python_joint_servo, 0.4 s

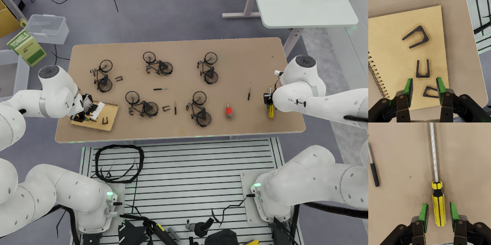R joints 34 -26 -44 -159 -27 137 26, 366 -452 37, 0 -1 -100, -19 -98 1, 34. L joints -20 -25 28 -160 16 137 107, 361 439 47, -1 -1 -100, -92 40 0, 37. Camera -143 4 1028, 41 -2 -91, -5 -100 0
right.servo_j([0.598, -0.450, -0.763, -2.773, -0.474, 2.388, 0.462])
right.gripper.move(0.034)
left.servo_j([-0.344, -0.432, 0.482, -2.794, 0.272, 2.387, 1.875])
left.gripper.move(0.037)

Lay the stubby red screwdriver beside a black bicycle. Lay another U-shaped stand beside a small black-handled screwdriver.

right.servo_j([0.625, -0.374, -0.801, -2.789, -0.456, 2.482, 0.443])
right.gripper.move(0.033)
left.servo_j([-0.363, -0.354, 0.507, -2.811, 0.261, 2.484, 1.888])
left.gripper.move(0.036)
